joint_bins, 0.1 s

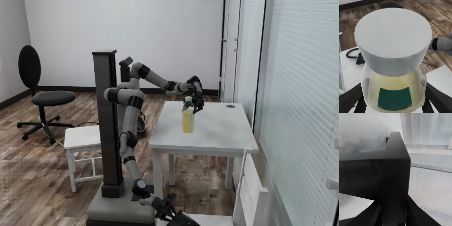R joints 2 41 28 -43 -57 -27 9, 405 -669 -224, 81 -42 -41, 35 -21 91, 25. L joints -56 -5 -39 -87 20 38 -70, 446 -282 190, -36 -80 -47, -91 42 -2, 60. Torso joints 411. Base. Camera 487 -1827 740, -9 94 -34, 100 10 0

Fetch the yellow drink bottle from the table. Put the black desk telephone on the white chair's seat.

128 127 129 127 128 128 128 0 127 125 129 132 127 127 125 52 125 128 128 128
